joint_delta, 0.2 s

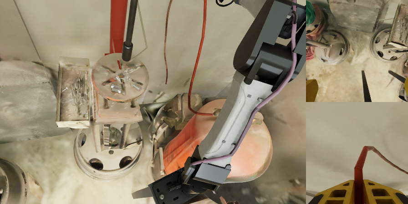R joints -38 127 107 -7 -35 25, 547 -529 215, 93 1 -38, -24 -76 -61, 9. L joints 13 78 99 -83 5 10, 280 278 316, 47 2 -88, 2 -100 -1, 94. Camera 48 -12 567, 33 -36 -87, -42 -88 21

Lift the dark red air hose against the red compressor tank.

R498479493474496495491
